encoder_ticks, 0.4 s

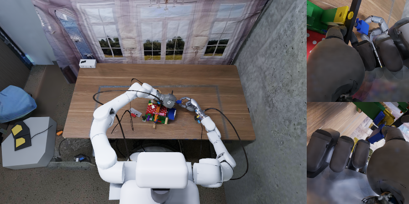R joints -46 -40 -30 -63 26 38 15, 571 -180 101, 15 96 -25, -96 20 21, 27, tips -65 -142 233, -62 -177 233, -26 -135 139, -12 -143 129, 5 -151 122. L joints -12 26 77 -77 106 -45 35, 554 -100 127, 64 -22 -73, -26 -96 7, 6, tips -63 160 215, -63 174 215, -32 147 125, -13 153 117, 9 153 118. Camera -107 31 1335, 48 0 -88, 1 -100 1
1522,1596,1706,1336,2343,2485,2220,27,-65,-142,233,-62,-177,233,-26,-135,139,-12,-143,129,5,-151,122,1908,2338,2929,1175,3253,1541,2441,6,-63,160,215,-63,174,215,-32,147,125,-13,153,117,9,153,118

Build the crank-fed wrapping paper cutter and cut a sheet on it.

1522,1596,1706,1336,2343,2485,2220,1,-65,-142,233,-62,-177,233,-26,-135,139,-12,-144,129,5,-151,122,1909,2332,2932,1187,3255,1543,2448,0,-63,160,215,-63,174,215,-32,147,125,-13,153,117,9,153,118
